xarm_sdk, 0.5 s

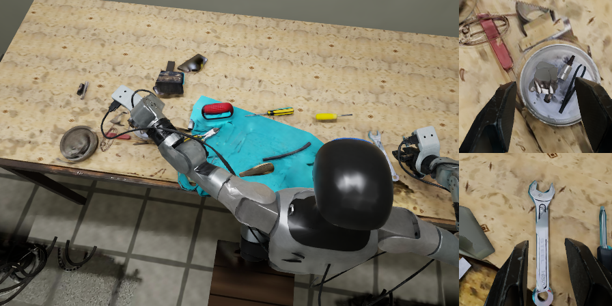R 255 -259 80, 62 25 -75, 36 -93 -1, 27. L 256 506 80, 22 49 -84, 90 -43 -1, 45. Camera -138 174 860, 38 5 -92, 14 -99 0
right.set_servo_cartesian([255.1, -258.8, 80.3, -179.3, -41.6, 20.8])
right.set_gripper_position(284)
left.set_servo_cartesian([256.0, 505.8, 79.6, -179.2, -32.6, 64.3])
left.set_gripper_position(463)

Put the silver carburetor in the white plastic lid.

finish()
